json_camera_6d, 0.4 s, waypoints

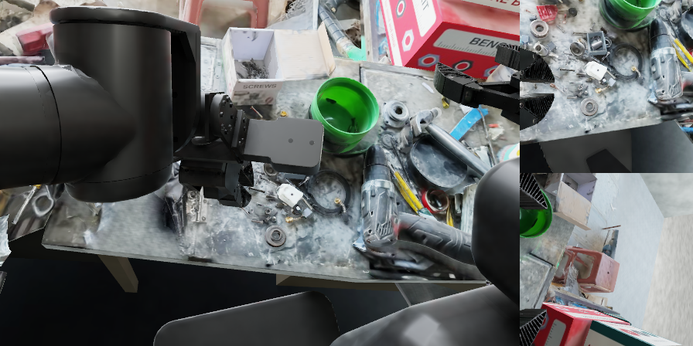R 290 -164 632, -40 -51 76, 91 -30 28, 105. L -25 21 618, 21 31 93, -15 95 -29, 13. Camera 702, 18 -37 -91
{"right": {"position": [0.290, -0.164, 0.632], "rotation": [-0.080, -0.804, -0.589, 0.912, -0.298, 0.282], "gripper": 0.105}, "left": {"position": [-0.025, 0.021, 0.618], "rotation": [0.966, 0.080, -0.245, -0.151, 0.946, -0.286], "gripper": 0.013}}

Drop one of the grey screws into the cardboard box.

{"right": {"position": [0.290, -0.164, 0.632], "rotation": [-0.080, -0.804, -0.589, 0.912, -0.298, 0.282], "gripper": 0.105}, "left": {"position": [-0.016, 0.032, 0.621], "rotation": [0.959, -0.010, -0.284, -0.108, 0.911, -0.397], "gripper": 0.012}}
